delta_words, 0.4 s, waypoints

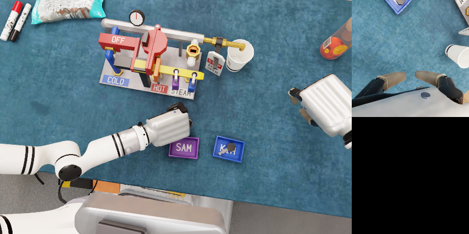R 279 564 153, -11 98 17, -55 -20 81, 14, tips -4 78 123, -2 117 129, -9 86 77, -27 85 72, -46 91 69. L -5 713 163, 9 83 55, 99 -14 4, 7, tips -2 80 131, 0 113 138, 10 86 85, 28 87 81, 46 93 78. Camera 755, -1 97 22, 100 1 0

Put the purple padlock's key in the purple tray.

R right 0 open 5t500501500i500499500 L right 12 up 8 near 27 tipnear 28 ccw 8 tipright 7 close 7t500500500i500500500
